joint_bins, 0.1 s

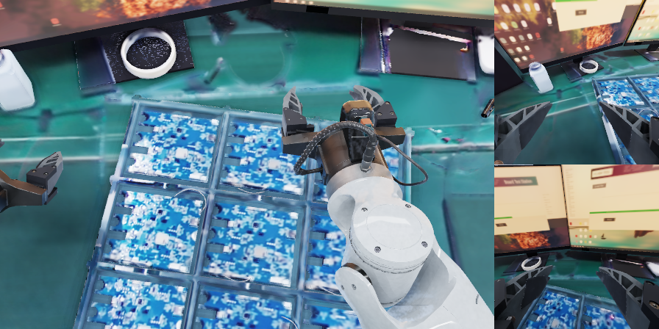R joints -92 -72 66 -123 32 33 -36, 498 -105 189, 95 8 -29, 7 -100 -7, 79. L joints 92 -81 -115 -118 27 52 -61, 459 302 141, 78 -21 -59, -27 -96 -2, 79. Camera 121 17 792, 42 -2 -91, -5 -100 0

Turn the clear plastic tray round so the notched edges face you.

128 130 118 127 138 124 110 255 128 128 128 128 128 128 128 255
